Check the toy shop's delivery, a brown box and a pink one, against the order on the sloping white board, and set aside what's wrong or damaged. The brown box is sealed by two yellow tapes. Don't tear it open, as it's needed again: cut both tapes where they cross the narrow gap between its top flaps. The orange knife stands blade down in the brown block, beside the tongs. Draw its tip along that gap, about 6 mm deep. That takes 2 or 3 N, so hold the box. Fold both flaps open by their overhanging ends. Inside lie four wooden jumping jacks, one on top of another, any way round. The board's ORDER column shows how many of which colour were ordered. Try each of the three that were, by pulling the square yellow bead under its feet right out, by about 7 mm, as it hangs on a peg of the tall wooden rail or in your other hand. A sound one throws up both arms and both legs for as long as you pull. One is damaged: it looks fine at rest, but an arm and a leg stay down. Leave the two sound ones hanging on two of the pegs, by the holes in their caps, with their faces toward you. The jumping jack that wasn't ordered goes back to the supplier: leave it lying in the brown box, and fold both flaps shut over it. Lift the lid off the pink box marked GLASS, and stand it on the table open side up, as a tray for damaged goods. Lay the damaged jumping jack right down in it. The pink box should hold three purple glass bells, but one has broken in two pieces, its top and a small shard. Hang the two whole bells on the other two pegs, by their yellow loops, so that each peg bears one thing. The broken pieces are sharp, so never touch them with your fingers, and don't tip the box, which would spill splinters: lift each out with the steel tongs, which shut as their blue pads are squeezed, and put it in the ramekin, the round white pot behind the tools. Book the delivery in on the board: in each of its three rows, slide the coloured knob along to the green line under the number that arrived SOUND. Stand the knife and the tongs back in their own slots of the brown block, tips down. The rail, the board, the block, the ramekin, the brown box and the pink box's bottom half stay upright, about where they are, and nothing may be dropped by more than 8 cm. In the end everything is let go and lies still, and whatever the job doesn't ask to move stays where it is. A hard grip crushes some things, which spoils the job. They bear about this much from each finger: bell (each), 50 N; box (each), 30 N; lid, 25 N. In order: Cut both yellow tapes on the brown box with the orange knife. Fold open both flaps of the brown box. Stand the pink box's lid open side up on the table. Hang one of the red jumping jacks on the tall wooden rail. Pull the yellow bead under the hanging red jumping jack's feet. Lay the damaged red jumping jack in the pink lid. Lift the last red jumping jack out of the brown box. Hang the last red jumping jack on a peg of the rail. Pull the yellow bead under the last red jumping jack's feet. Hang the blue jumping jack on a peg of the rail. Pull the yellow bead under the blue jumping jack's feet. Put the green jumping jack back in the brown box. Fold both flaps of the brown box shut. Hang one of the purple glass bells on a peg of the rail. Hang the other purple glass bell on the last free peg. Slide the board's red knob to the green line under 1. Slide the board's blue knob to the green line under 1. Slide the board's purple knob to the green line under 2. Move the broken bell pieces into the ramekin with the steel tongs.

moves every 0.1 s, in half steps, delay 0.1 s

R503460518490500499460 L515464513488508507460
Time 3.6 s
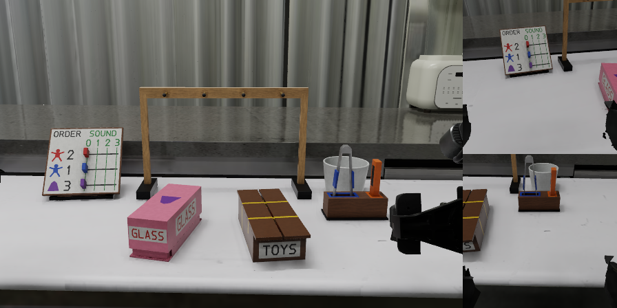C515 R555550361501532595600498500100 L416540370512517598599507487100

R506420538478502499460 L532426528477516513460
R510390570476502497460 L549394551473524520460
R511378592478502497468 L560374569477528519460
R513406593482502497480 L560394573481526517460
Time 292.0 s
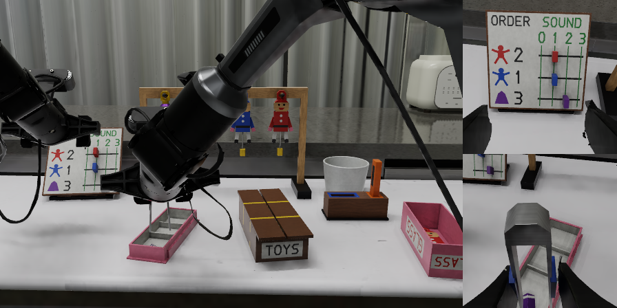C515 R469559404480551584597500523031 L420548445493549587600500508069

R482514493498490496500
R490506497
R496502498
hold
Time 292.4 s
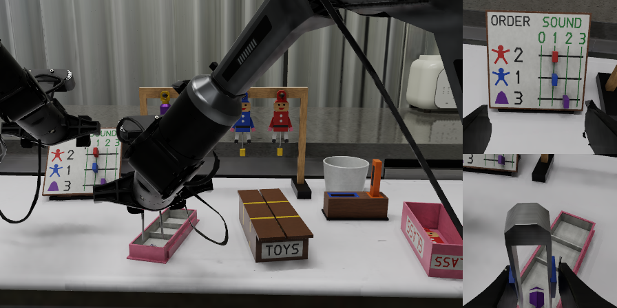C515 R467561403477552583596499527031 L420548445493549587600500508069

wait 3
R501500510
R501502520500500502500
R499506524
R501508526
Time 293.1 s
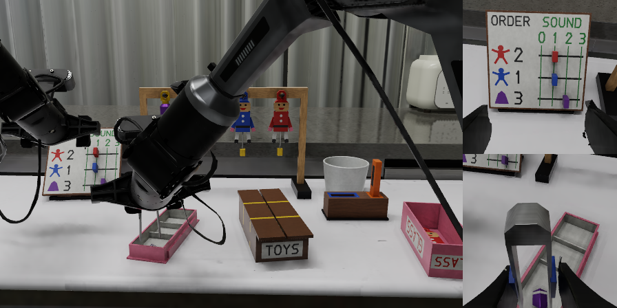C515 R466561404476552582596499528031 L420548445493549587600500508069

R503516520502504502500
R505520512
R506516508
R508512508
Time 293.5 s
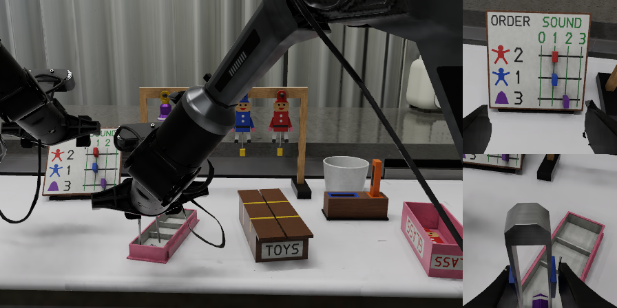C515 R465565406475552582596499529031 L420548445493549587600500508069

R510510507
R512514507
R514508507
R514508507
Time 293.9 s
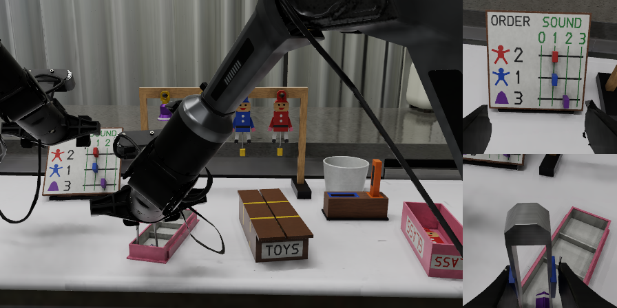C515 R464567406475552582595500530031 L420548445493549587600500508069

R517510509502506500500
R516510507502506500500
R516510507500506500500
R518508505500506500500
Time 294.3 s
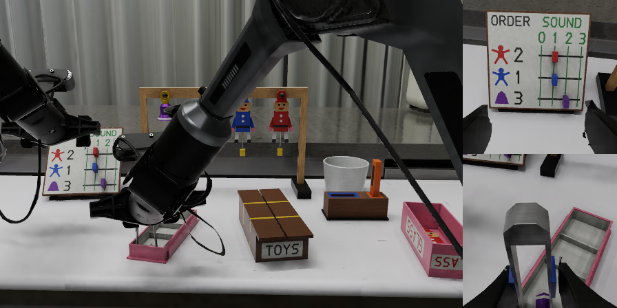C515 R464567406474551582595499530031 L420548445493549587600500508069

R518508505500506500500
R518508505500506500500
R518508505500506500500
R516506505
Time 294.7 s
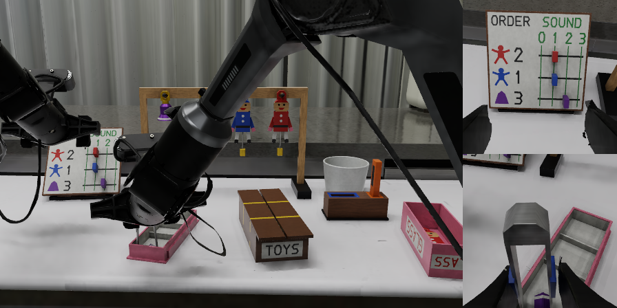C515 R464568406475551582595500530031 L420548445493549587600500508069

R512504503
R508502504
R508502504
R506502502
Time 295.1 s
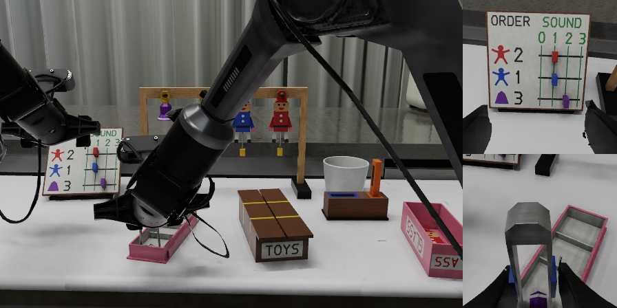C515 R465568407476550583596500528031 L420548445493549587600500508069

hold
hold
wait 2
R500500500498500500492
R500500500498500500492
